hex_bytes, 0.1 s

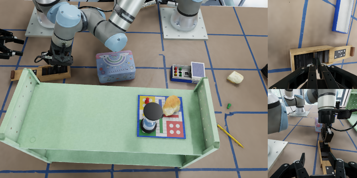R -445 664 562, 85 50 17, 19 0 -98, 64. L -326 753 528, -41 91 -9, -89 -42 -19, 7. Camera 807, 4 87 49, 100 -5 0

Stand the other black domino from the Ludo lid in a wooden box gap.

80080080080080080045E80181A80A91F8007FEFFF
